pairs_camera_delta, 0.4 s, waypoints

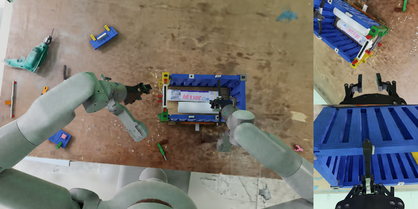R 234 -15 924, 1 -30 95, -100 -2 1, 8. L -48 -33 826, 43 -1 90, -76 54 37, 29. Camera 1150, 0 -12 -99

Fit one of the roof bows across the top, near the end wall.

R: position x=-1 y=-3 z=+0 rotation rx=+0.5 ry=-0.4 rz=+0.2 grip=-8 | L: position x=+0 y=+0 z=+0 grip=+1
